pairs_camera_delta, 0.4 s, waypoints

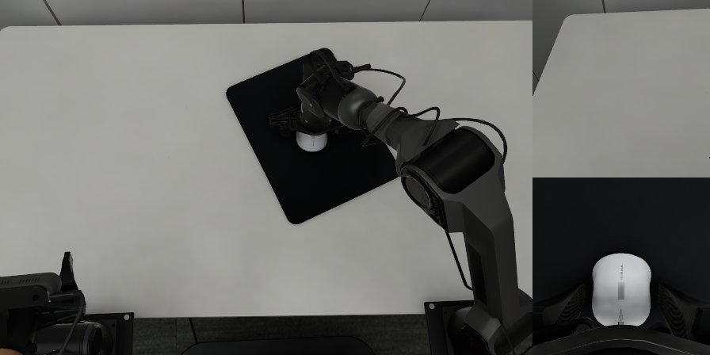R 88 -96 1000, 1 17 99, -100 4 0, 79. L -313 116 670, -15 -65 74, 99 -7 14, 100. Camera 943, 0 -31 -95

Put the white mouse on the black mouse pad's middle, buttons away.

R: position x=+1 y=-9 z=-60 rotation rx=+0.2 ry=-0.6 rz=+0.0 grip=+21
